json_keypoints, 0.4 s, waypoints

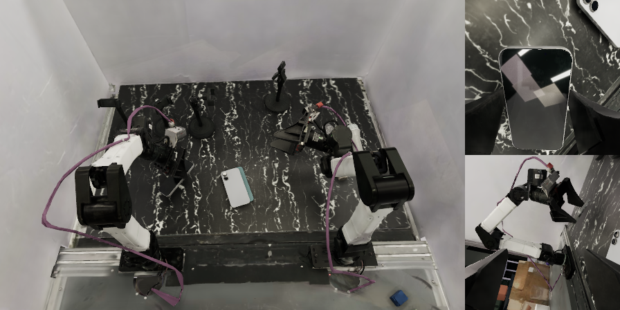R 324 -106 212, 35 93 8, 24 -1 -97, 90. L 284 228 82, 15 -61 -78, -60 -68 42, 71. Camera -176 27 962, 51 1 -86, -2 -100 -2
{"right": {"points": [281.2, -217.5, 202.2, 310.3, -105.3, 265.6, 336.8, -106.0, 158.4]}, "left": {"points": [266.5, 300.9, 175.2, 256.8, 196.8, 100.7, 311.7, 258.7, 62.7]}}

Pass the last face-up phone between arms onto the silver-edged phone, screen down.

{"right": {"points": [281.2, -217.5, 202.3, 310.3, -105.3, 265.7, 336.7, -105.9, 158.3]}, "left": {"points": [268.3, 257.6, 201.2, 279.4, 145.3, 153.6, 305.4, 172.5, 121.3]}}
